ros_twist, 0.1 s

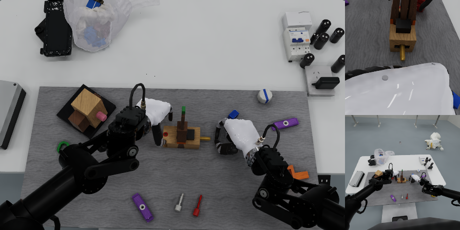R 440 -108 47, 9 76 -64, 100 -5 9, 0, tips -54 123 180, -63 152 201, -63 120 151, -83 124 141, -103 129 132. L 449 25 92, -24 -46 -86, 97 -20 -16, 62, tips 35 101 187, 37 195 197, 43 127 147, 64 131 139, 85 135 132. Camera 150 3 977, 36 1 -93, 2 -100 0

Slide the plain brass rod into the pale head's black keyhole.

right_twist: {linear: {x: 0.000, y: 0.000, z: 0.000}, angular: {x: 0.00, y: 0.00, z: 0.00}}
right_gripper: {position: 0.000}
right_thumb: {thumb_x: 0.000, thumb_y: 0.000, thumb_z: 0.000}
right_index: {index_x: 0.000, index_y: 0.000, index_z: 0.000}
right_middle: {middle_x: 0.000, middle_y: 0.000, middle_z: 0.000}
right_ring: {ring_x: 0.000, ring_y: 0.000, ring_z: 0.000}
right_little: {little_x: 0.000, little_y: 0.000, little_z: 0.000}
left_twist: {linear: {x: -0.003, y: -0.011, z: -0.039}, angular: {x: 0.00, y: 0.00, z: 0.00}}
left_gripper: {position: 0.067}
left_thumb: {thumb_x: 0.000, thumb_y: 0.000, thumb_z: 0.000}
left_index: {index_x: 0.000, index_y: 0.000, index_z: 0.000}
left_middle: {middle_x: 0.000, middle_y: 0.000, middle_z: 0.000}
left_ring: {ring_x: 0.000, ring_y: 0.000, ring_z: 0.000}
left_little: {little_x: 0.000, little_y: 0.000, little_z: 0.000}
